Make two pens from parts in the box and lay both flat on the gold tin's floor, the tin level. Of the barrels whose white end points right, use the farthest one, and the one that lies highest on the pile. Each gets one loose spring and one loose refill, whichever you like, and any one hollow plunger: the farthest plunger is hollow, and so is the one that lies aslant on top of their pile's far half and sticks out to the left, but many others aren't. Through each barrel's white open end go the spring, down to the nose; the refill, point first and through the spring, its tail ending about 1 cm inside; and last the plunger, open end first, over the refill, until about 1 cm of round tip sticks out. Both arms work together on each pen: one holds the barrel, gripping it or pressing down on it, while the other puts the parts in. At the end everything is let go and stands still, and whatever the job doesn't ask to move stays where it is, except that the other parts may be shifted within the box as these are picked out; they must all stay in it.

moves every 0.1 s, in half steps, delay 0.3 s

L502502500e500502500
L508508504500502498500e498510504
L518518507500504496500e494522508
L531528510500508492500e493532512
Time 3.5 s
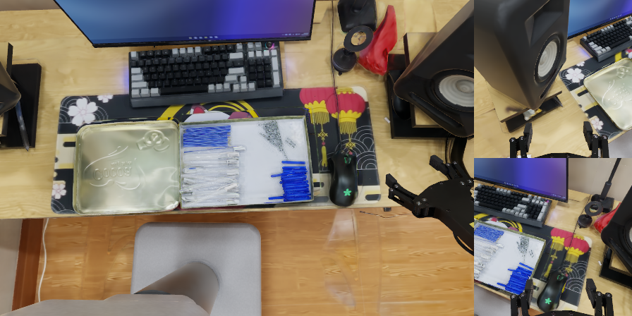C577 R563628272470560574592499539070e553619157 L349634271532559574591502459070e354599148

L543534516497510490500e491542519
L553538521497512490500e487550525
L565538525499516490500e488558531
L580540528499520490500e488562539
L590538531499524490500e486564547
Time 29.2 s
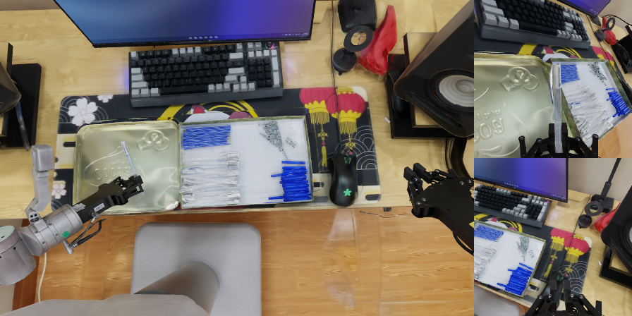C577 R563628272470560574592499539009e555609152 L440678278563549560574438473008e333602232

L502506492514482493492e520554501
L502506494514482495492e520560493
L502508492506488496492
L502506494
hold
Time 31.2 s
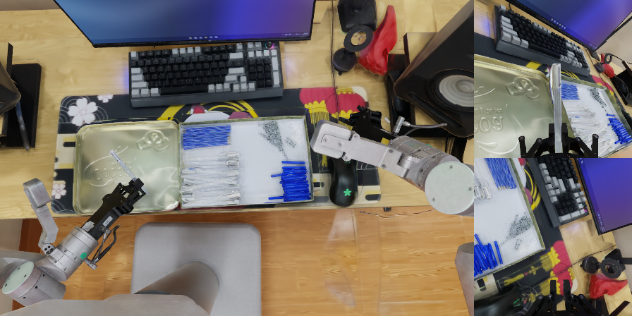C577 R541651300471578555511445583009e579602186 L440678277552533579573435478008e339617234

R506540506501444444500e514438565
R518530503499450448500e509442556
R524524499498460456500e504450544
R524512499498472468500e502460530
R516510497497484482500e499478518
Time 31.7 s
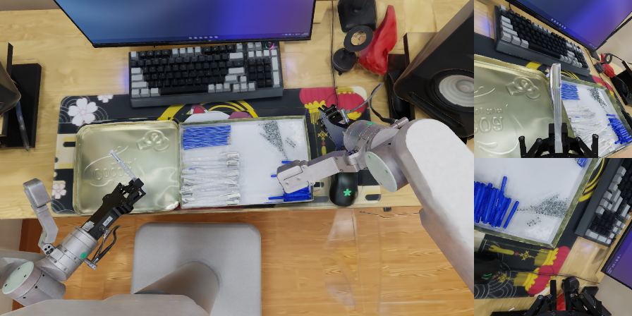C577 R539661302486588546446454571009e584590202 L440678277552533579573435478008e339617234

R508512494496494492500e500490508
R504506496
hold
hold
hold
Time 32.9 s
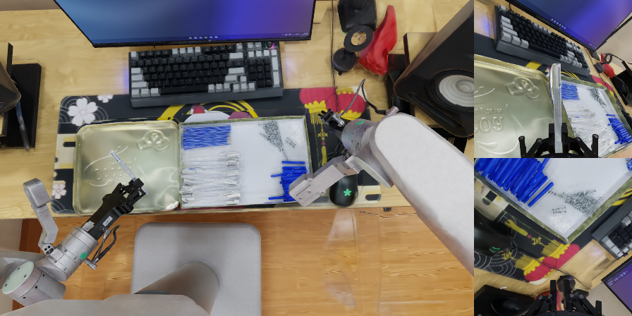C577 R543664303495590544425468558009e585583208 L440678277552533579573435478008e339617234

R501502510504490502500e500510496
R499500512504490502500e500512498
R497496514504488500500e500514500
R493490522506486500500e500516500
R493494520506482500500e500524500
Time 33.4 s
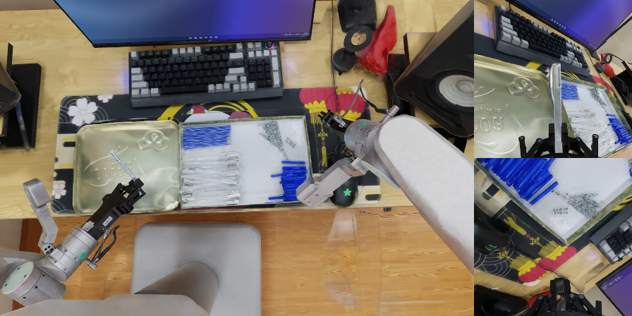C577 R543666303491589544421467551009e585584207 L440678277552533579573435478008e339617234

R488518501500480500500e500536498
R481534489496476500500e500544498
R477534491496472500500e498548502
R473536489494470498500e498552504
R471538488492470498500e498556508
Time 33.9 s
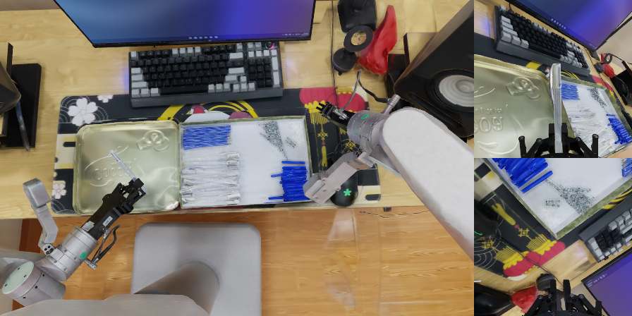C577 R542663308486587548416464541009e585583209 L440678277552533579573435478008e339617234

R475534487492474498500e496558506
R480520495496476496500e498556502
R482510499498476496500e498556502
R484510497496478496500e496556502
R488510497496478494500e496554502
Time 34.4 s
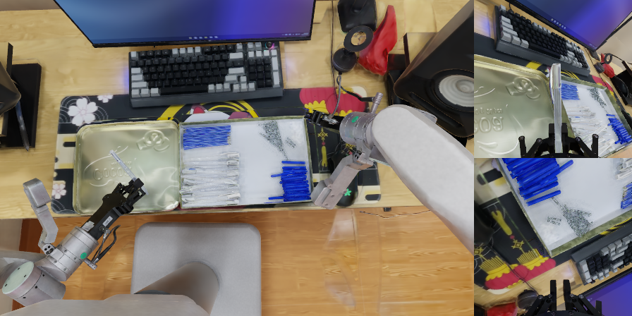C577 R536669307477589540408467519009e584583214 L440678277552533579573435478008e339617234

R490510497496478494500e496552502
R494508494496480494500e498550502
R500506496496482492500e498546500
R502504496496484492500e498542500
R504502496496486492500e498538500
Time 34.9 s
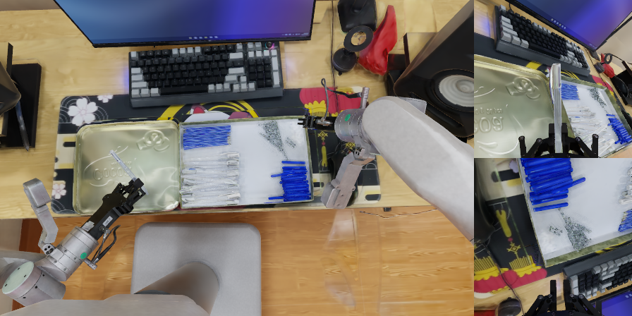C577 R534671305475591532404473502009e584583218 L440678277552533579573435478008e339617234

R508502496496488492500e498534500
R508502496496488494500e498530500
R508500498496490494500e498526500
R506500498498494494500e498524498
R504500500498496496500e500522496
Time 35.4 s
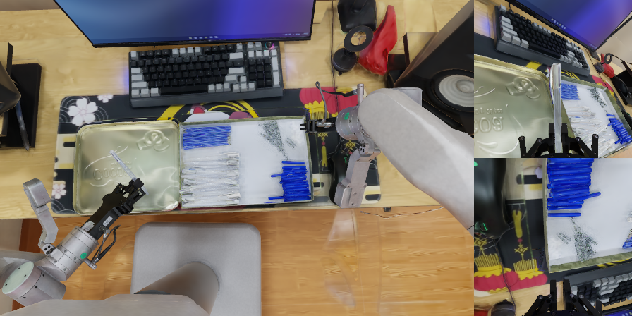C577 R536672304478594526403479492009e583583221 L440678277552533579573435478008e339617234

R502500498e500522496
Re500522494
Re500522494
Re500522494
Re500522494
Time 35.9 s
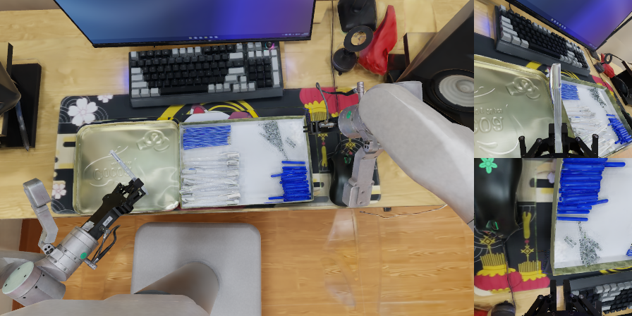C577 R538672303480595522402482488009e583583222 L440678277552533579573435478008e339617234

Re500522494
Re500500500
R504500500e500498498
R508498500e500496496
R516496499500502498500e502494492
R522494497502504496500e501494488
R526494495502506496500e503492486
R526494495500506498500e503492484
R530492496500506500500e503494482
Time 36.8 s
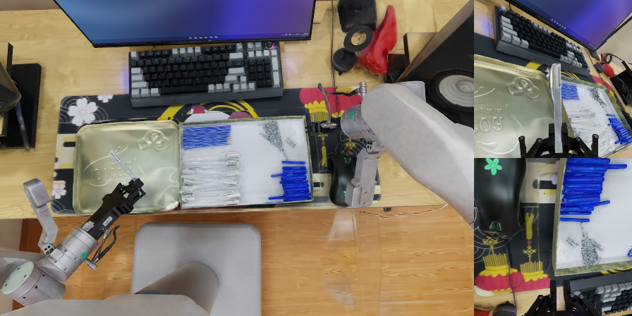C577 R539672303481596522402483489009e583582221 L440678277552533579573435478008e339617234

R532492494502508500500e503494478
R536494490502508498500e505494474
R532492490502508500500e503496474
R527492489500508502500e503500474
R525496489500510502500e503502474
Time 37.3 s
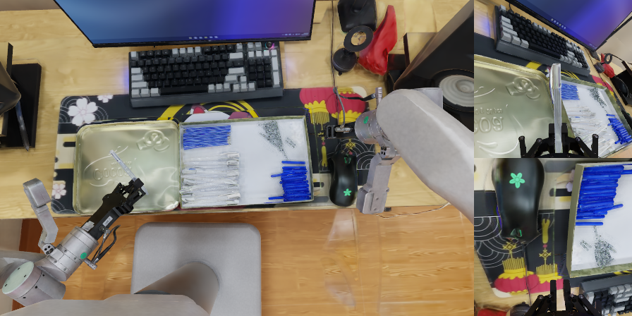C577 R548672300484596522401485494009e584581216 L440678277552533579573435478008e339617234

R523500487500510504500e502506472
R517502485500510506500e502510472
R509506485500508508500e502514472
R501512484500508508500e501518474
R493516480499508510500e501524476
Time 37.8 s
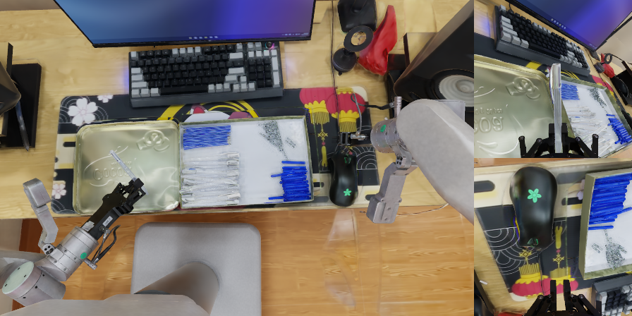C577 R553672296483596523402482502009e585582210 L440678277552533579573435478008e339617234

R479518483499506512500e499532480
R466510498503502516500e499542484
R449504511505500518500e497548490
R435506514505498520500e496550498
R427502518505494520500e494546508
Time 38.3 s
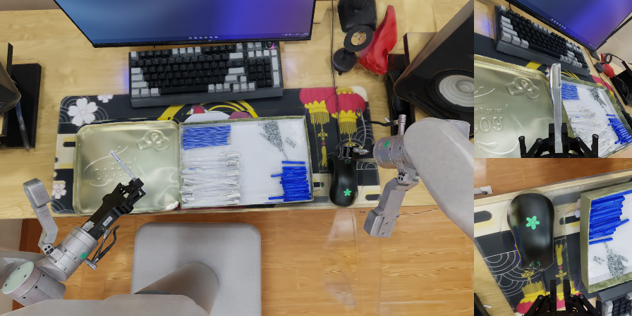C577 R552678290477595521403475507009e585587206 L440678277552533579573435478008e339617234

R423502516503492518500e495542514
R417502514503490518500e493542522
R409500517503486516500e492538528
R403498515503482516500e490536537
R401492517505480514500e488532545
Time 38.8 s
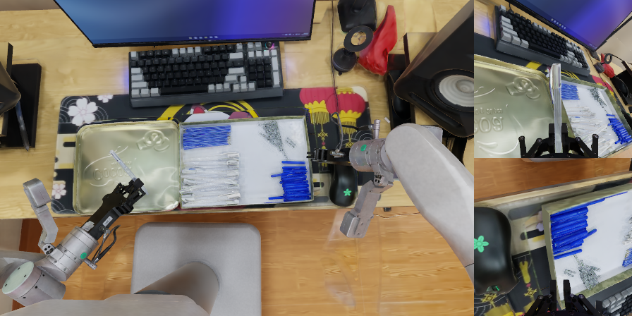C577 R537681290463591519408462504009e584596207 L440678277552533579573435478008e339617234

R403488517505478512500e489524549
R403486513505476510500e487518555
R407482513504474506500e485512559
R414482509504472504500e485504563
R420482506506472502500e483494563
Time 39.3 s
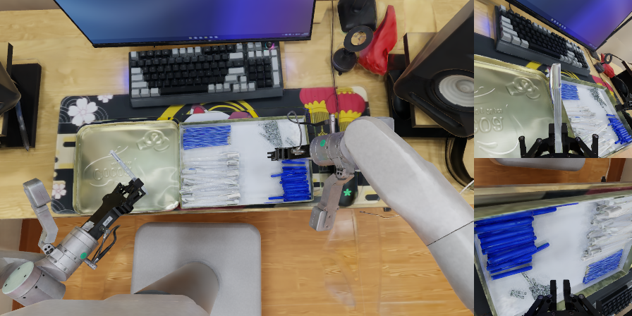C577 R514683290450586512413452489009e581603216 L440678277552533579573435478008e339617234

R434484506506472498500e483486563
R444482505506472494500e481480563
R456484504507472490500e481472561
R470486504507474488500e481464559
R480488503507476486500e481456555
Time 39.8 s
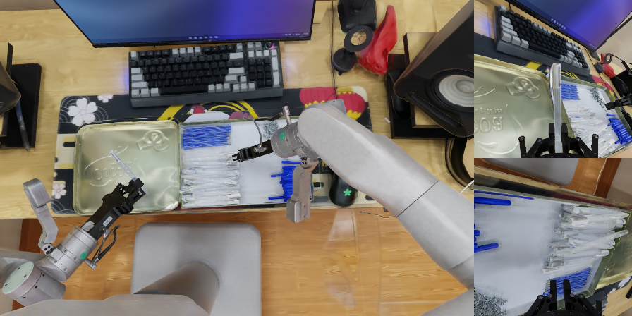C577 R494681289449586500419452467009e577602232 L440678277552533579573435478008e339617234

R492488506507476484500e481452551
R505488510507478482500e480448545
R517488513507480480500e482446539
R527488517509484479500e482444533
R533486520509486477500e483442527
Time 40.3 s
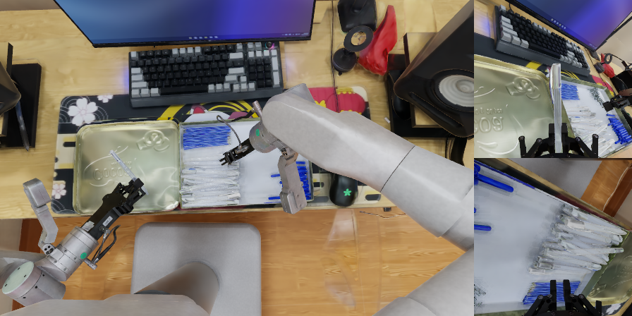C577 R491680288460591494422462451009e573594243 L440678277552533579573435478008e339617234

R539486520507488478500e483442523
R541484520507490480500e483444519
R547484522507492480500e487446511
R547482522507492482500e486450509
R545480520507494482500e486452505
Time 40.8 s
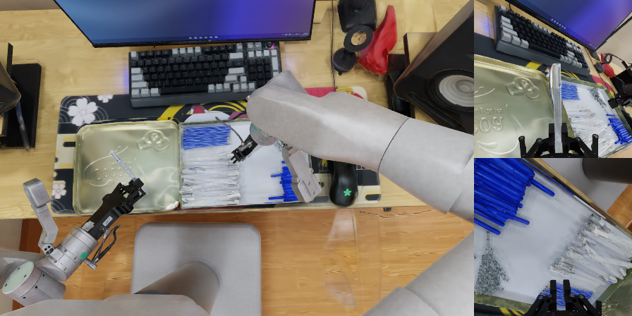C577 R501679291480598494423481439009e569580250 L440678277552533579573435478008e339617234

R543480520507496484500e488458503
R537482516505498486500e490464501
R533484512503498488500e490470501
R527486511503498490500e492474500
R519488511504498494500e494480498
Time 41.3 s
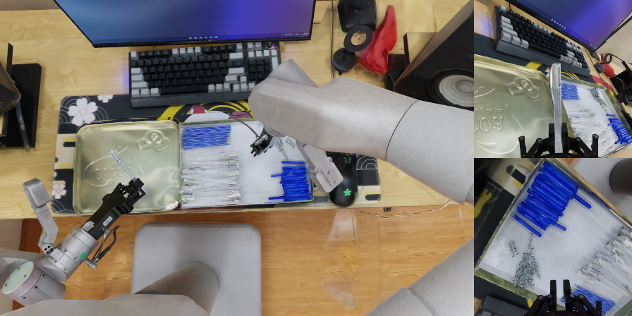C577 R511676295494600498424494436009e566570252 L440678277552533579573435478008e339617234

R510492507e496488500
R504496504e498494500
hold
hold
hold
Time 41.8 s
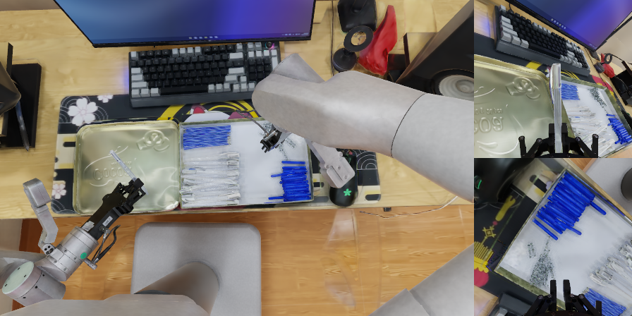C577 R517674296500600500424499435009e565566252 L440678277552533579573435478008e339617234

hold
R500506506e496500506
R509522522502498500500e493510512
R522542537502496500500e489522519
R532558540500492500500e487532523
R536562534498490498500e487536523
R535558522496490498500e489532521
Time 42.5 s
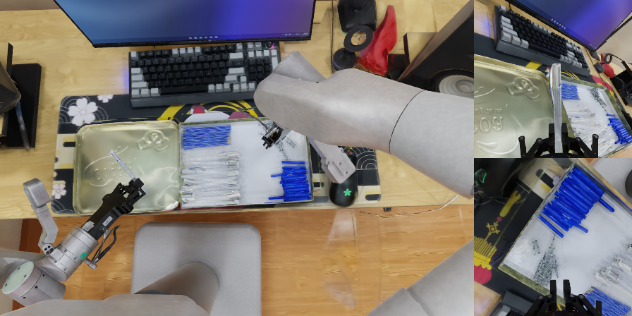C577 R518676300499600501425500434009e564567253 L440678277552533579573435478008e339617234

R523540511496494498500e493522512
R512520501e496512506
R502506498
hold
hold
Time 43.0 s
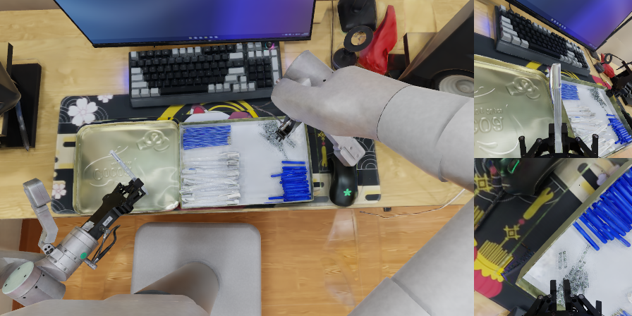C577 R525688307500600500430500428009e562573257 L440678277552533579573435478008e339617234

hold
R500508498
R502514496
R502516496
R502516496e510520495
R502514496500502500500e510522493
R504514494
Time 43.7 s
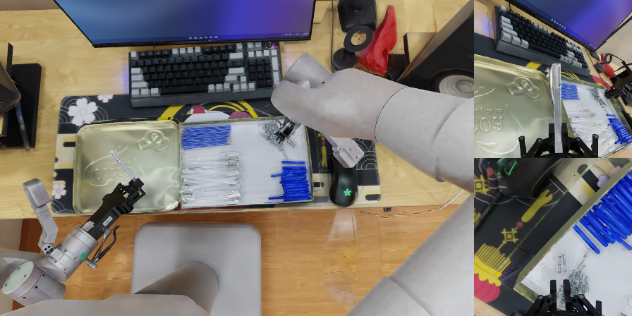C577 R525689306500600500430500428009e562574257 L440678277552533579573435478008e339617234

R504512494
R504510496
R502510498
R502508498
R502508498
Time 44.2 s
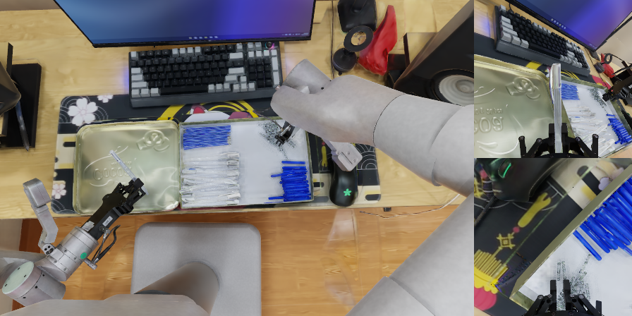C577 R525692305500600500430500429009e563577257 L440678277552533579573435478008e339617234

R502508498500502500500
R502508498
R502506498
R500506498
R500506500
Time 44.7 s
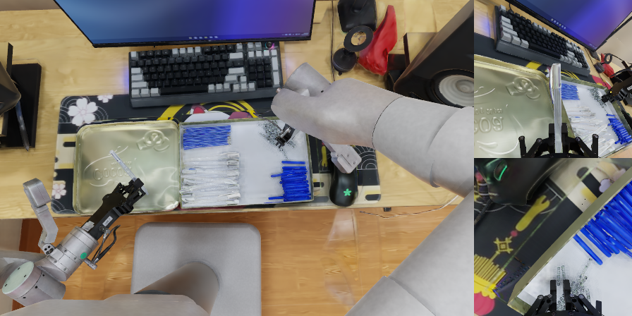C577 R526694305500600500430500429009e563578257 L440678277552533579573435478008e339617234

R500508500
R500508500e504512498
R500508498e504512498
R502510498
R504510496
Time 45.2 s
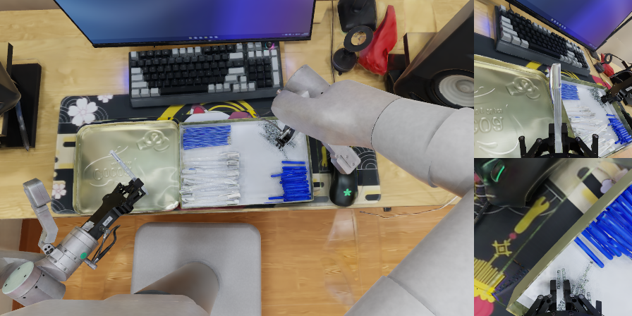C577 R526695305500600500430500429009e563579257 L440678277552533579573435478008e339617234

R504508496
R504508496
R504508496
R504508496
R504508496
R504508496
R504508496
R504508496
R504508496
R504508496
R504508496
R504508496
R504508496
R504508496
R504508496
R504506496
R506504494
R510504491
R513504487
R515504485
R515504483
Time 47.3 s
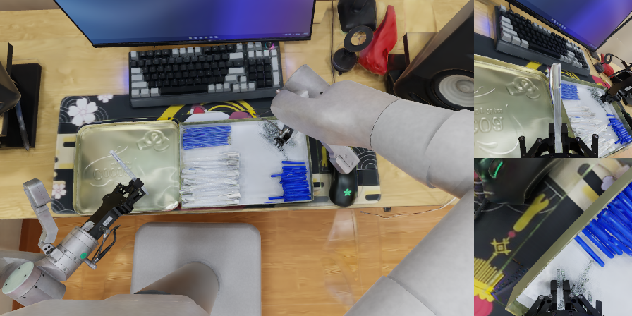C577 R525695305500600501429500429008e564580256 L440678277552533579573435478008e339617234

R511504487
R508504492
R506498496
R506492496
R502492500
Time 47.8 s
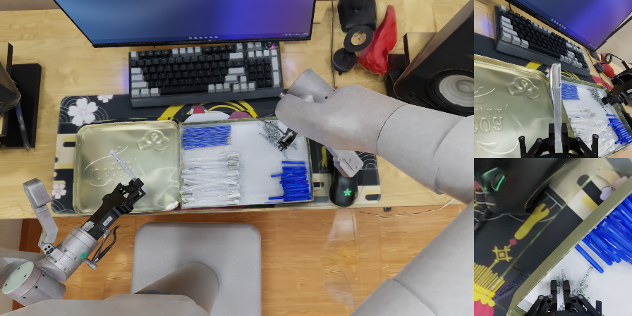C577 R527695303500600500429500429008e565580255 L440678277552533579573435478008e339617234

R494492506
R492494508
R491494511
R493494510
R493494510
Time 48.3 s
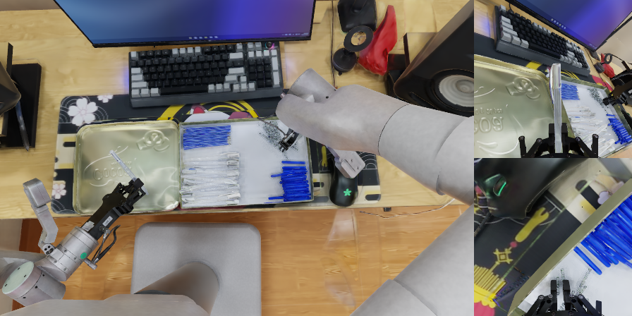C577 R527694303501600499429500429008e565579255 L440678277552533579573435478008e339617234

R493494510
R492494508
R492494508
R492494508
R492494508
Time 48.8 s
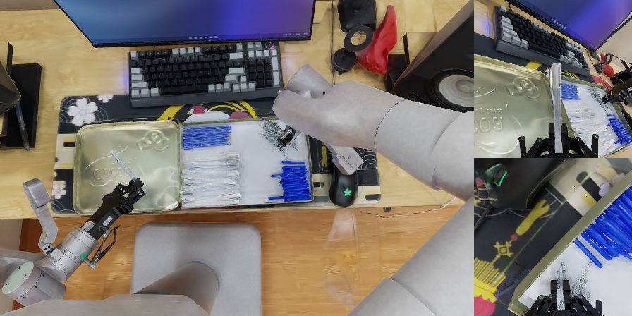C577 R526694304501600500429500429008e564579256 L440678277552533579573435478008e339617234

R492496508
R494496506
R496492504
R496488502
R496490504
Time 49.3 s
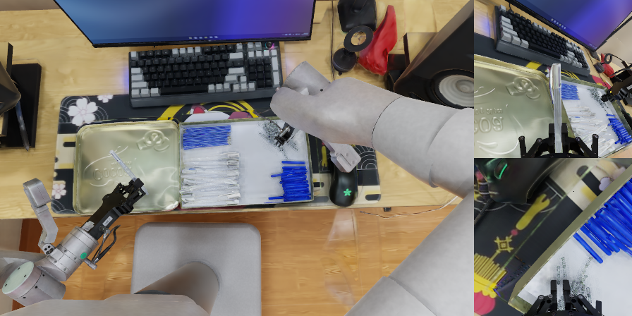C577 R525693305501600500429500429008e563579257 L440678277552533579573435478008e339617234

R496494504
R498496502
R498496502
R498496504
R498498504
